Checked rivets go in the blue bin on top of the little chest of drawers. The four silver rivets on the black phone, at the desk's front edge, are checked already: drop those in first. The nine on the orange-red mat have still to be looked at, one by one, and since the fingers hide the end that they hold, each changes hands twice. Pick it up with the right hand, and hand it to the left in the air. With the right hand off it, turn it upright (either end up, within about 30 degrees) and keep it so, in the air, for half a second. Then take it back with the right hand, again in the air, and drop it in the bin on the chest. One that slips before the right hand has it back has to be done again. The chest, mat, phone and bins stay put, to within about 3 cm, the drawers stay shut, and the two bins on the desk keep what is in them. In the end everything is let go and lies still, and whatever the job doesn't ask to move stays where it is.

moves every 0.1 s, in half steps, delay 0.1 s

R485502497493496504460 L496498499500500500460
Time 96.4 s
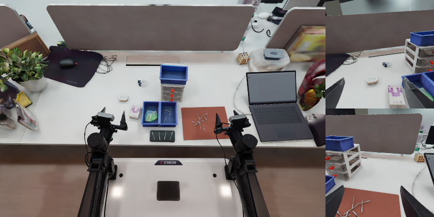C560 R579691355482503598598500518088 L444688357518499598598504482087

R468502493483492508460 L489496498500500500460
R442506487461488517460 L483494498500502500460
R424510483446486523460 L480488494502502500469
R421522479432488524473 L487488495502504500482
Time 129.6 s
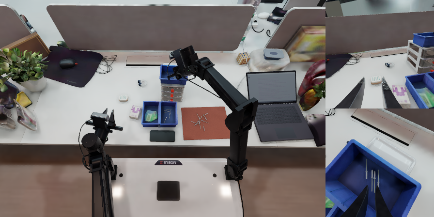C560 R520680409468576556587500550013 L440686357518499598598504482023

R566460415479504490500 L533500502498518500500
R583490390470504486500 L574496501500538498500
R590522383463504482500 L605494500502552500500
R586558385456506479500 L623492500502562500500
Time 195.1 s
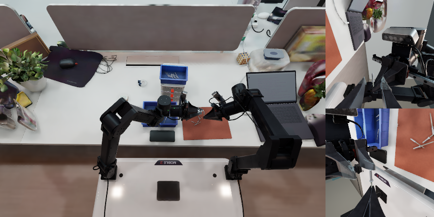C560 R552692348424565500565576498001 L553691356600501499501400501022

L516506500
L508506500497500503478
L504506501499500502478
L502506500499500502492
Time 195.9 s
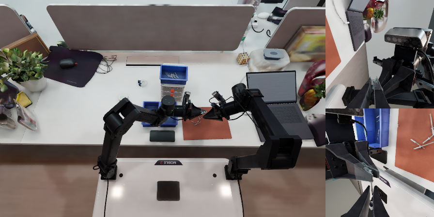C560 R552692348424565501565576498020 L555692356600502499502400502002

R522498499527492508500
R525498502557488514500 L498500500523500501499
R523500503582484516500 L498500500545500500499
R519504510597484510500 L498498500582500497499
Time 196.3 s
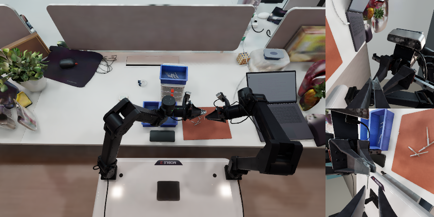C560 R556693347420559512560578518021 L555692355600503499502400494002

R513508513602486505500 L499496502608500497499
R506508517601492495500 L499496502622500496499
R500508518600496489500 L499496502625500498499
R497508521597502484500 L498496500627500497499
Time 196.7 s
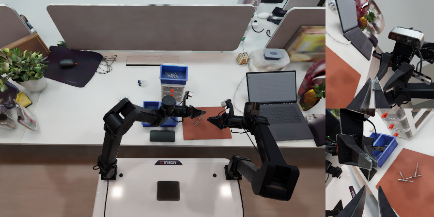C560 R558696348418542538557552564021 L555692356600503499501424435002

R495508522592506479500 L498496500627500497499
R499502521569510480500 L498494500604500496499
R501498520548510485500 L498494500582500497499
R503496514525508492500 L498494500547500497499
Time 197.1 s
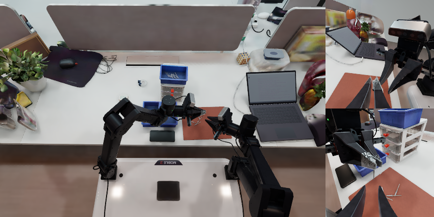C560 R557699350424526559562505578021 L555693356600503499499489401002

R504494509512506497500 L498494500520500499499
R504496507504504499500 L498494500506500499499
R503498505 L498494500
R503498505 L498494500
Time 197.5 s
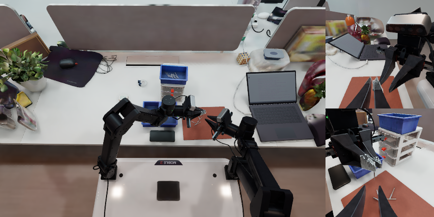C560 R557699351425525561563502578021 L555693356600503499499497400002

R503498505 L500494500
R503498503 L500496500
hold
hold
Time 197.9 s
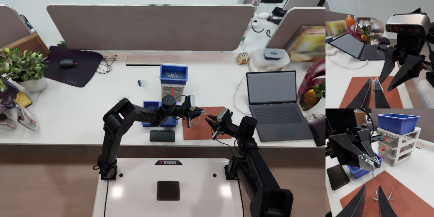C560 R557699352425524562564501577021 L555692356600502499499498400002

hold
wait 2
R491502506
R483506514
R474506520
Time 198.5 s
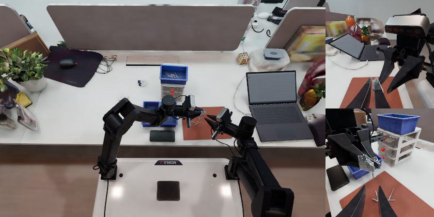C560 R556699352425525562564501577021 L555692356600502499499498400002

R471506525
R478504521
R487500515
R494498508502502500479
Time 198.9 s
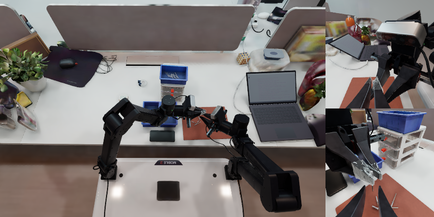C560 R551701356425525561564501577021 L555692356600502499499498400002

R499498504502502500479
R500498502502500500492
hold
L498500500500500500521
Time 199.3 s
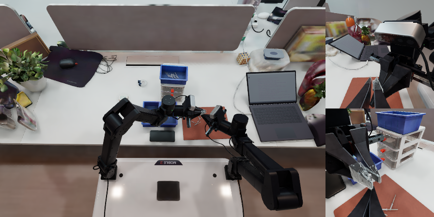C560 R551701357426525562564501576001 L555692356600502499499498400002

L498500500500500500521
L463500500500500500513
L429502502
R494486508498502499500 L388500503
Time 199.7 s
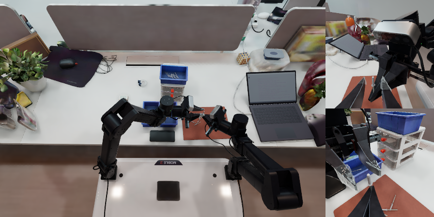C560 R551701357426525562564501577001 L551692355600502499499498400022

R490472517495504497500 L365502503
R481448541489510488500 L370502499
R473434562481516482500 L387502498
R466432576474522477500 L422504493
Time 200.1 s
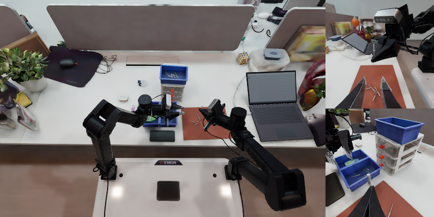C560 R547692362428529563565499576001 L526691357600501501501498400022

R465440578469526474500 L451504493
R463448580467528473500 L478504493
R464452584465530473500 L491504496
R463462587463528474500 L497506497
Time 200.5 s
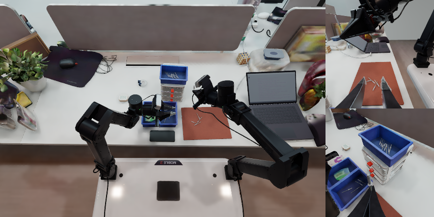C560 R537677379443549565575499566001 L518691357600501499499498400022

R461470589464528476500 L498506499
R458494592466526477500 L500506498
R456514592468524479500 L500506498
R466548574476518485500 L500506498
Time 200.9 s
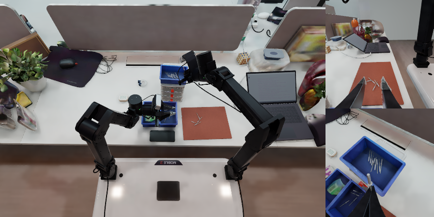C560 R527670400460569561584500555001 L517691357600501499499499400022

R478568554483512490500 L500506498
R491556531490508494500 L500504500
R497534515
R502508508
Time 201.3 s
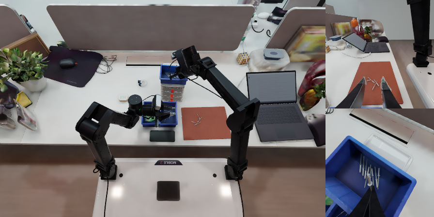C560 R522682409468577555587500550001 L517691356600501499499498400022

R501502506
hold
R504500501
R504500499
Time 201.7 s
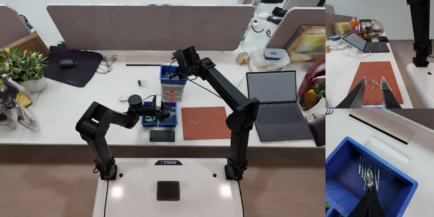C560 R521682410468577556587500550001 L517691356600501498498498400022

R504500499
hold
hold
hold
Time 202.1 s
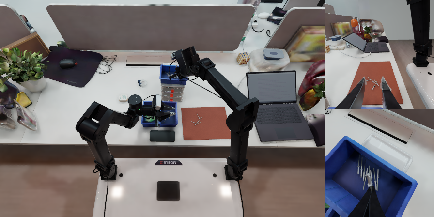C560 R522683410469577556587500549001 L517691356600501498498498400022

hold
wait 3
R500496500502500500514
R502496500500500500514
R504480493500500502509
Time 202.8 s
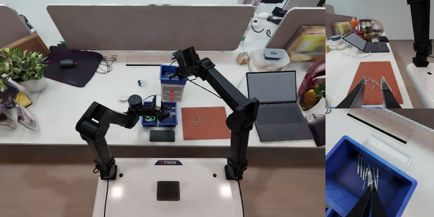C560 R522683410470577556588499548012 L517691356600501498498498400022

R509466484
R524460451483526514500
R538464423463550527500
R545494410450570534500
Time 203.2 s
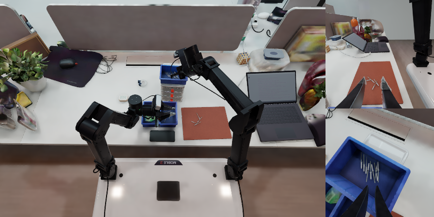C560 R525677404470578555592507539013 L517691356600501498498498400022

R546522407447580535500
R542546414444588534500
R537554422446594531500
R535558430449598526500
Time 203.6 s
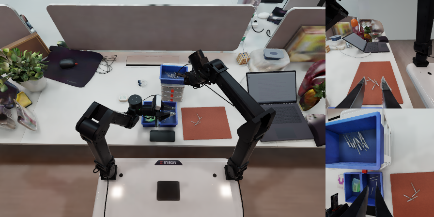C560 R533679388477588542593532484013 L517691356600501498498498400022

R534560433450600524500
R533566439455602519500
R530568442456602514500
R527574447459604510500
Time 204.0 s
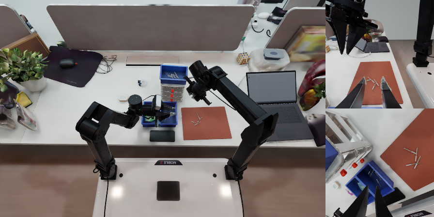C560 R539691376486596526558529424013 L517691356600501498498498400022

R527578447461606507500
R524588451464606502500
R521594458467604498500
R515596468474592494500
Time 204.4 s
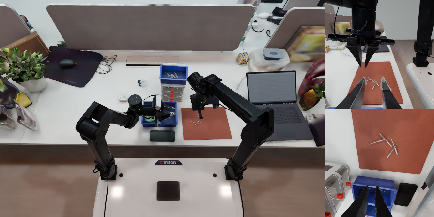C560 R543706366495599510497510401013 L517691356600501498498498400022

R512594473478580493500
R509570484487548495500
R506550490493520497500
R503526495496506499500
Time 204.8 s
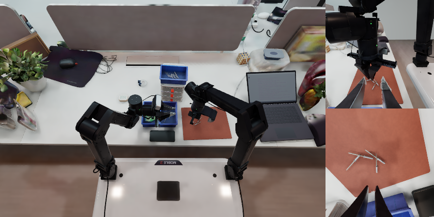C560 R545721362500600500457501410013 L517691356600501498498498400022

R503514493
R504508491
R506508490
R506506492
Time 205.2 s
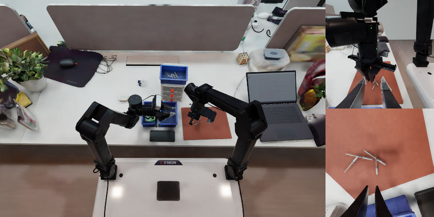C560 R545722363500600501456501410013 L517691356600501498498498400022

R506506490495500497500
R504506491
R505504495
R503502497
hold
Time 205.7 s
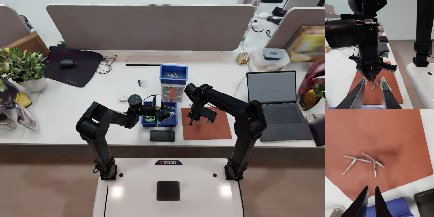C560 R545723362501600499456500410013 L517691356600501498499498400022

hold
hold
R498512499
R498522499500496500500
R496532501
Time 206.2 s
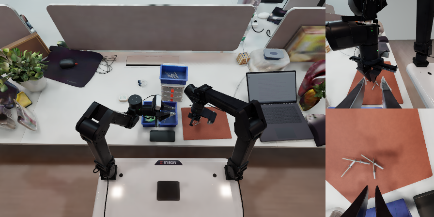C560 R545724361502600498456499410013 L517691356600501498499498400022

R495536503502494501500
R493534506
R493528506
R495518505
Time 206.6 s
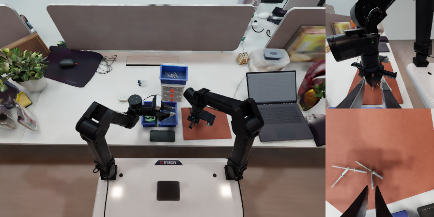C560 R545732361502600498457499410013 L517691356600501498499498400022

R497514503
R497506503502498501487
R497504503500498500487
R496504501
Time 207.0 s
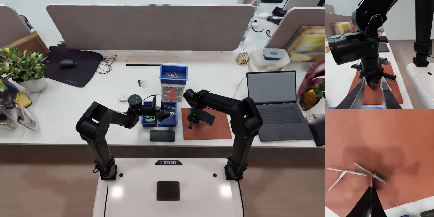C560 R545733361502600499458499409002 L517691356600501498499498400022

R498504500
R498484499
R500464498
R503438493504466516499
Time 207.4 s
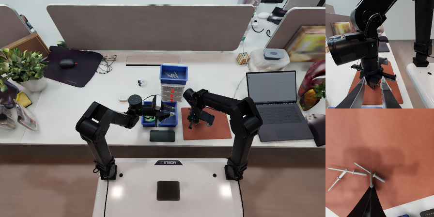C560 R545732361502600498458499409002 L517691356600501498499498400022

R504420489507432531499
R507424484513408540499
R508434480518398541499
R504438481526394543499 L514500499476500502500
